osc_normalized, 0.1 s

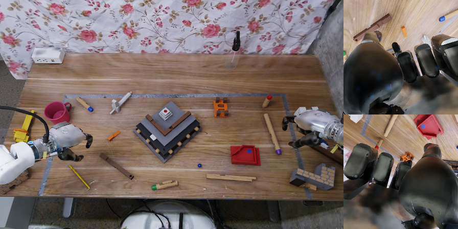R 468 -383 272, -3 26 -96, -99 -11 0, 40, tips 0 -147 240, -1 -199 242, 9 -150 145, 31 -152 139, 49 -153 126. L 440 305 171, -5 -10 -99, 96 -27 -2, 29, tips -32 153 225, -32 192 224, -17 159 128, 3 163 122, 21 171 111. Camera 109 -12 1041, 49 1 -87, 2 -100 0

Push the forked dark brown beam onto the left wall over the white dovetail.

[0.000, 0.000, 0.000, 0.000, 0.000, 0.000, 0.16, 0.000, 0.000, 0.000, 0.000, 0.000, 0.000, 0.000, 0.000, 0.000, 0.000, 0.000, 0.000, 0.000, 0.000, 0.000, -0.009, -0.060, -0.066, 0.017, -0.004, -0.043, 0.42, 0.000, 0.000, 0.000, 0.000, 0.000, 0.000, 0.000, 0.000, 0.000, 0.000, 0.000, 0.000, 0.000, 0.000, 0.000]
